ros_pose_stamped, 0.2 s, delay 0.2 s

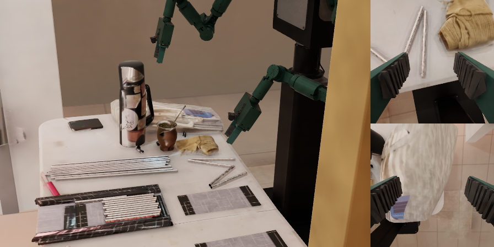R 441 -452 272, 24 2 -97, -5 -100 -3, 80. L 269 50 92, 49 -11 -86, -21 -98 1, 56. Camera 853 1692 915, -22 -89 -41, -97 24 0
right_pose: {position: {x: 0.4411, y: -0.4517, z: 0.2715}, orientation: {x: -0.992, y: 0.025, z: -0.123, w: 0.011}}
right_gripper: {position: 0.0800}
left_pose: {position: {x: 0.2688, y: 0.0498, z: 0.0923}, orientation: {x: 0.960, y: -0.104, z: 0.259, w: 0.031}}
left_gripper: {position: 0.0559}

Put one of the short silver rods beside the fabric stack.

right_pose: {position: {x: 0.4399, y: -0.4537, z: 0.2703}, orientation: {x: -0.992, y: 0.026, z: -0.123, w: 0.010}}
left_pose: {position: {x: 0.2781, y: 0.0588, z: 0.0688}, orientation: {x: 0.959, y: -0.114, z: 0.257, w: 0.029}}
left_gripper: {position: 0.0211}
